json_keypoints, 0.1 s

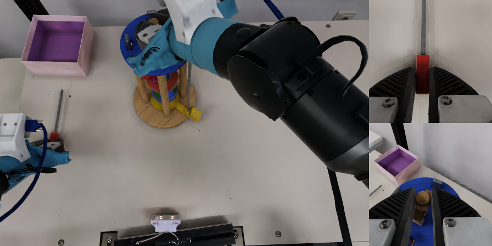R 401 1 291, 68 49 -55, 59 -81 0, 20. L 286 273 23, 55 -3 -83, -3 -100 2, 16. Camera 118 -34 622, 33 -2 -94, -4 -100 1
{"right": {"points": [319.3, -58.0, 357.3, 389.0, 16.7, 291.3, 412.3, -15.4, 291.5]}, "left": {"points": [219.8, 277.0, 122.9, 285.9, 255.0, 23.6, 286.8, 290.7, 22.7]}}

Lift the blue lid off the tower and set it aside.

{"right": {"points": [318.8, -58.4, 371.4, 394.6, 8.7, 306.1, 406.3, -7.5, 306.2]}, "left": {"points": [220.7, 276.6, 122.9, 285.4, 237.9, 23.6, 287.8, 305.7, 21.9]}}
